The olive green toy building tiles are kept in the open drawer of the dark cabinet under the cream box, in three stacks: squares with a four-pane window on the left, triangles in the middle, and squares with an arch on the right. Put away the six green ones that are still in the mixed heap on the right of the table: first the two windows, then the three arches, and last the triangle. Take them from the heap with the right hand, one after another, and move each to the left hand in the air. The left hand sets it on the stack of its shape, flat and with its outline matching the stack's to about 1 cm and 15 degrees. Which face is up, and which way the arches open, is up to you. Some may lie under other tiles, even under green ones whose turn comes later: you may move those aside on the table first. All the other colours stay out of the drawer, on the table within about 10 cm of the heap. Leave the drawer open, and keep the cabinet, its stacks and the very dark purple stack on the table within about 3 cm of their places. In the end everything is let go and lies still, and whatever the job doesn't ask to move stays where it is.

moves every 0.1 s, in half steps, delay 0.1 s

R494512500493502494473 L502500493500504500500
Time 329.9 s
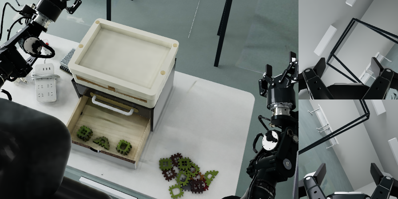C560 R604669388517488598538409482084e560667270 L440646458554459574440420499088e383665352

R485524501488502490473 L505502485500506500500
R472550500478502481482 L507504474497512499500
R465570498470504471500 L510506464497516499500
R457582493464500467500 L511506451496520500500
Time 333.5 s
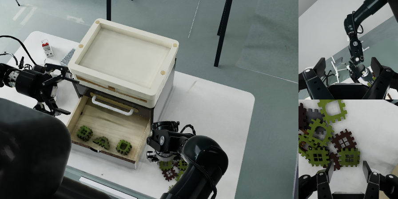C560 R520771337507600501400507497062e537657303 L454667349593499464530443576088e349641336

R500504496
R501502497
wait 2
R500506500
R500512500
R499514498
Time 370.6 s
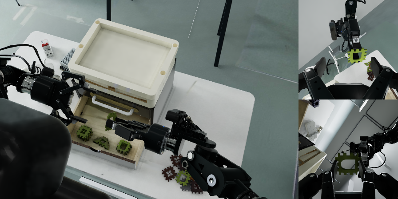C560 R475674340409506541471420448047e564651262 L467669344594513470532440574087e358628339

R484442508504498522490 L532482482488500492500e509516514
R471478513501500508490 L531500486e510518515
R478492509 L519504493
R489492500 L507502495
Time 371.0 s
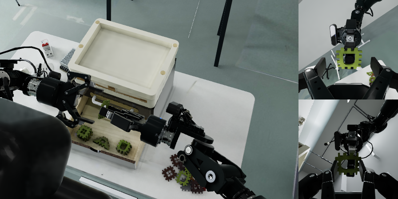C560 R471667341409497541479418447047e564654263 L473667341595508469530443576087e360630341

R498494501
R498494501
R498494501
R498494501
hold
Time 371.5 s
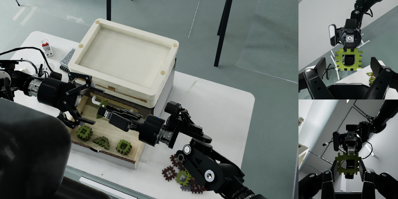C560 R471667341409497541479418447047e564654264 L473667341595508469530443577087e360630341

hold
hold
hold
L497502499501502504460
L497502499502502506460
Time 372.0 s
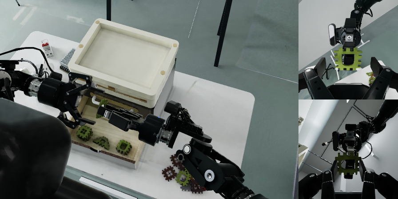C560 R471666341409497541479418446047e564654264 L473667341594510468531443576066e360630341

L499498503503500503462
L497500503501500502481
L498502501500500500491
L498502501500500500491
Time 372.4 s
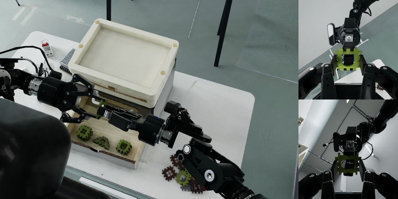C560 R471666341409497541479418447047e564654264 L473667341594510469531443576047e360629341

L498502501501500502491
hold
hold
hold
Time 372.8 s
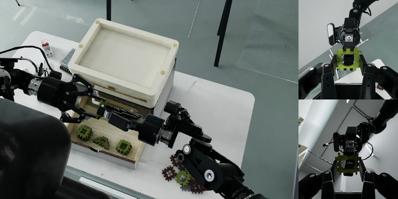C560 R471666341409497541479418446047e564654264 L473667341594511469532443576047e360629341

hold
R502500499500500500515 L493500503
R504500499500500500515 L487500505
R510502498500500500511 L478512510506500504490
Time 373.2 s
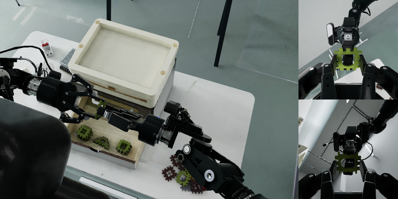C560 R471666341409496541479418446060e564654263 L471668341594512468533443575047e359629340

R515502494 L472522517513500506490
R526516490495500498500e505512473 L494558517529500515490
R538528488492502495500e506512466 L518588513542502525490
R540580500474504482500 L527598505545508528490
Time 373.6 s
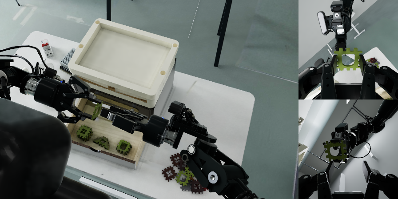C560 R476667339409498540478418447061e564654261 L469680345591529472540433563047e360630341

R535618508461506470500 L529598502545512528490e544510530
R540632510457508465500 L526598505543514529490e551512532
R544626509457508467500 L524594506543516529490
R553624505457512465500 L522594507541518529490
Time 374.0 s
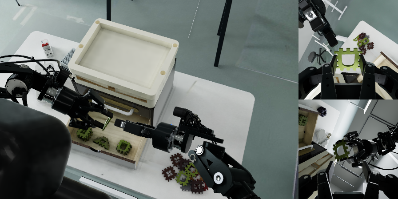C560 R486697341416536540453414479061e564653261 L474704347577560479563429530047e372631347

R556622500459512464500 L522594507539520530490
R563616497461514464500e497502516 L517594506538524533490
R568614493461516464500 L515592505537526535490
R575608489463518465500 L514590508535526536490
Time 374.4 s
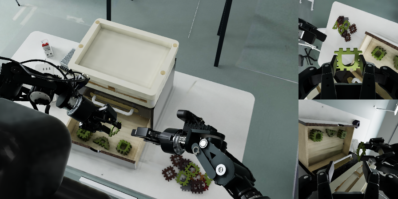C560 R500721341435567534431428511061e564653264 L476724350557582489582443500047e390632351

R579604487465520464500 L511586507532528535490
R585594487466522462500 L509584507531532535490
R589588486466522462500 L509582507529532538490
R594580483470524460500 L509582507526532539490
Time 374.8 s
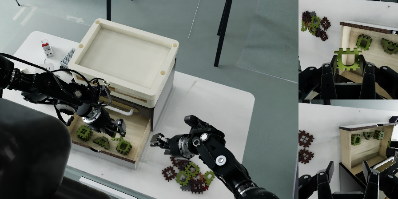C560 R519741337462590523419456539061e562653270 L476742353530595499591471471047e410637349

R595576481472524459500 L508584505523534538490
R597566478474524461500 L507596502514524527490
R598558478474526459500e477488552 L507608495506514515490
R587556480479524463500e474488555 L502588493500506506490
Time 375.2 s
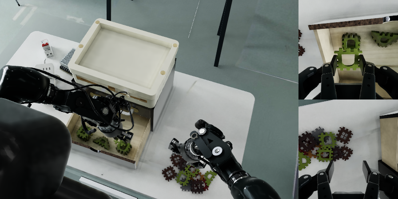C560 R537754332489599510421486560061e559654276 L477759355514599505589489457047e423646346

R574550493487518466500 L505562490
R536550495492508484500 L504538494
R506546500 L503526492
R495532491e486506520 L504512494
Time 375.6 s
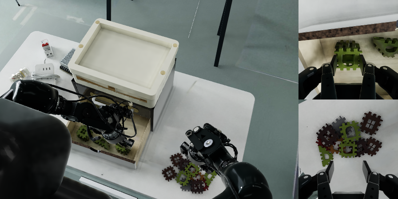C560 R547763333504600506425499566061e555654284 L477768354514599505589490456047e424657345

R497518486e490496514 L504504494
L505500496
L506498498
L505498496
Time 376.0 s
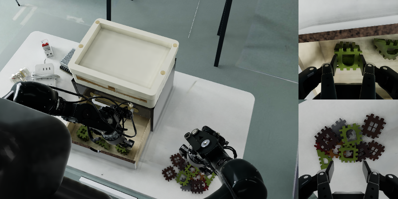C560 R547765331504600504425500566061e554654286 L477769354514599505589490456047e424659345

L505498496
L504500499
hold
hold
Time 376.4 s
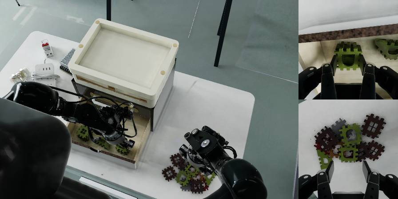C560 R547765331504600504425500566061e554654286 L477769354514599504589489456047e424659345

hold
hold
R499508498 L499498498500500500514
R500516500 L500498500500500500511
R499534496 L500492500500500500507
